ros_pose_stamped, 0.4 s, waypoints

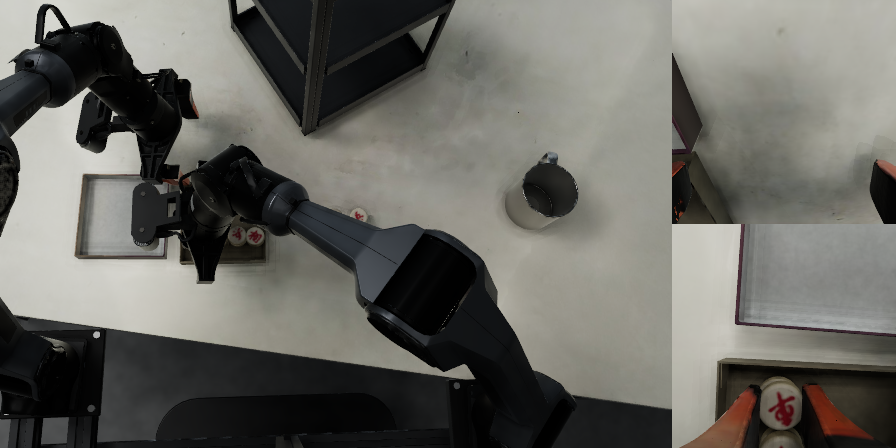R 201 144 26, -7 27 -96, 99 17 -2, 25. L 331 184 30, 2 -31 -95, 100 5 0, 100. Camera -2 0 858, 28 -6 -96, 11 -99 9
right_pose: {position: {x: 0.2010, y: 0.1444, z: 0.0259}, orientation: {x: -0.639, y: -0.756, z: -0.083, w: 0.116}}
right_gripper: {position: 0.0253}
left_pose: {position: {x: 0.3313, y: 0.1842, z: 0.0297}, orientation: {x: 0.681, y: 0.715, z: -0.109, w: 0.115}}
left_gripper: {position: 0.0998}

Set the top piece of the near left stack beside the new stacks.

right_pose: {position: {x: 0.2013, y: 0.1462, z: 0.0394}, orientation: {x: -0.640, y: -0.755, z: -0.083, w: 0.116}}
right_gripper: {position: 0.0152}
left_pose: {position: {x: 0.3312, y: 0.1850, z: 0.0268}, orientation: {x: 0.683, y: 0.714, z: -0.109, w: 0.112}}
